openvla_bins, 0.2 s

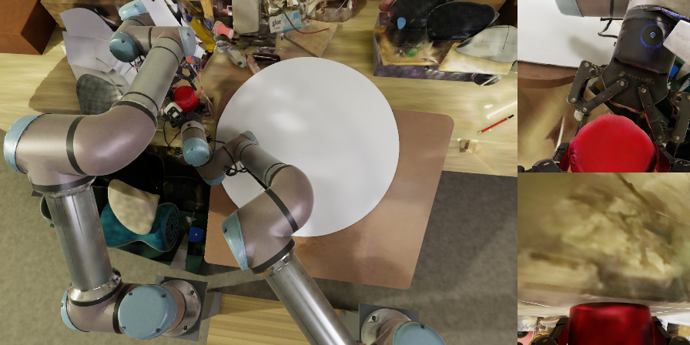R -261 -252 1144, -25 -65 72, -95 31 -5, 82. L -265 -270 1101, 31 62 72, -79 59 -17, 85. Camera 982, -7 -36 -93

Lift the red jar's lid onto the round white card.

128 128 128 128 128 128 122 127 125 121 128 128 128 128
